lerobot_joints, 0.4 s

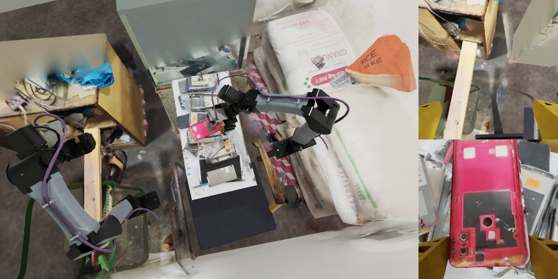R joints 44 97 58 -26 -26 -43, 223 -88 74, -2 58 -82, 100 4 1, 76. L joints 12 77 96 -83 6 11, 273 438 302, 45 -1 -89, -2 -100 0, 93. Camera -12 50 1029, 18 -7 -98, -36 -93 0
{"right_j1.pos": 43.8, "right_j2.pos": 97.2, "right_j3.pos": 58.2, "right_j4.pos": -25.7, "right_j5.pos": -25.6, "right_j6.pos": -42.8, "right_grip.pos": 82, "left_j1.pos": 11.8, "left_j2.pos": 76.8, "left_j3.pos": 96.5, "left_j4.pos": -83.3, "left_j5.pos": 5.9, "left_j6.pos": 11.4, "left_grip.pos": 100}

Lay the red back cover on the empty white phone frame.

{"right_j1.pos": 43.7, "right_j2.pos": 98.4, "right_j3.pos": 57.0, "right_j4.pos": -22.9, "right_j5.pos": -26.1, "right_j6.pos": -43.1, "right_grip.pos": 75, "left_j1.pos": 11.8, "left_j2.pos": 76.8, "left_j3.pos": 96.5, "left_j4.pos": -83.3, "left_j5.pos": 5.9, "left_j6.pos": 11.4, "left_grip.pos": 100}
